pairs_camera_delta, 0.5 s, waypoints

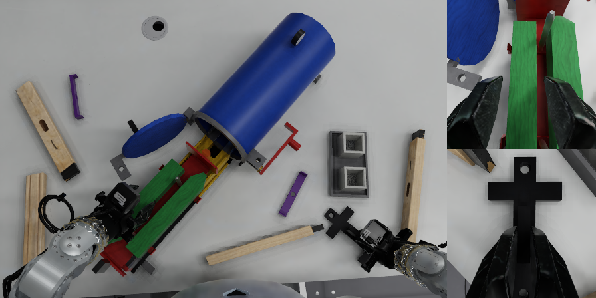R 267 171 799, -39 -14 91, 66 -73 17, 10. L -141 84 709, 44 -35 83, 77 63 -14, 38. Camera 839, 0 -23 -97

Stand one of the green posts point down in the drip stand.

R: position x=+1 y=+3 z=+1 rotation rx=-0.6 ry=+0.3 rz=+0.1 grip=+17 | L: position x=+0 y=+0 z=+0 rotation rx=+0.0 ry=-0.1 rz=-0.1 grip=+1
